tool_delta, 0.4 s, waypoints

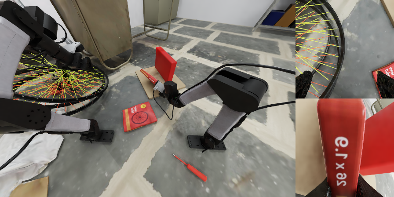R 109 483 479, -18 38 91, 57 -71 41, 23. L -352 258 395, 3 89 45, 100 0 -7, 94. Camera 569, -2 80 60, 100 2 0

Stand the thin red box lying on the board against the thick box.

R547553521509508566477 L500500500
